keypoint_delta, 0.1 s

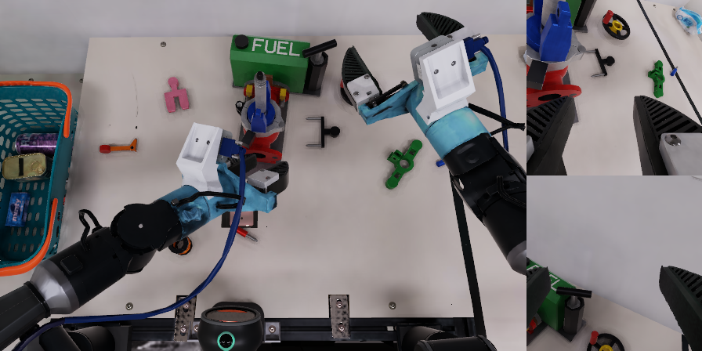R 174 445 330, -33 19 92, 90 -22 37, 93. L -1 558 181, 61 57 55, 79 -47 -38, 52. Camera 709, -1 96 28, 100 1 0

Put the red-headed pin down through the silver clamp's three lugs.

R509481480513491517532501496 L509501501512491486513512479
